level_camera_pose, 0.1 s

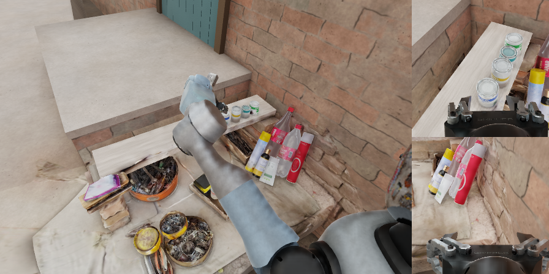R 690 867 502, -27 58 77, 94 0 33, 104. L 80 713 926, 35 77 54, 83 1 -55, 63. Camera 1099, 1 69 72, 100 -1 0
R672717375473558577594500533104 L520678482535577554583501445063

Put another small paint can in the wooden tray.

L522683484535577554584501445064
